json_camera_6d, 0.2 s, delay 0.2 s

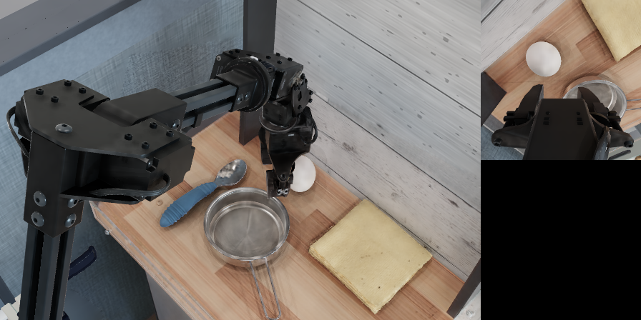R 39 14 732, -1 62 79, 12 78 -61, 41. Camera 645, 0 -61 -79
{"arm": {"position": [0.039, 0.014, 0.732], "rotation": [0.993, -0.088, 0.080, 0.119, 0.780, -0.614], "gripper": 0.041}}

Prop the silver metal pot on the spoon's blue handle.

{"arm": {"position": [-0.004, 0.042, 0.705], "rotation": [0.801, 0.475, -0.364, -0.598, 0.640, -0.482], "gripper": 0.028}}
